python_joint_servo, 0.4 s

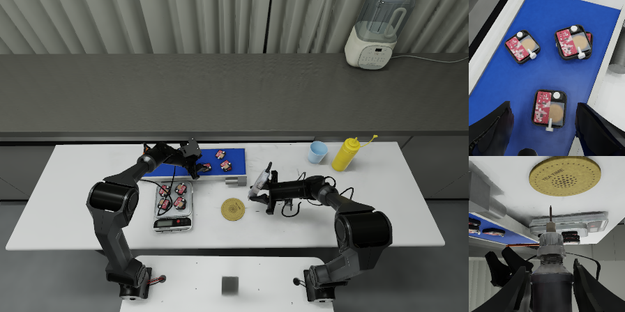R joints 6 90 -39 79 57 50, 264 -86 129, 16 84 -52, -98 18 0, 33. L joints -12 106 -69 -51 37 95, 413 116 99, 36 -52 -78, -90 -40 -15, 50. Camera -133 -25 933, 57 1 -82, 1 -100 0
right.servo_j([0.101, 1.579, -0.681, 1.370, 0.991, 0.879])
right.gripper.move(0.033)
left.servo_j([-0.215, 1.857, -1.198, -0.896, 0.649, 1.660])
left.gripper.move(0.050)

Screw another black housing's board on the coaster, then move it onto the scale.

right.gripper.move(0.008)
left.servo_j([-0.161, 1.921, -1.257, -1.082, 0.786, 1.905])
left.gripper.move(0.052)
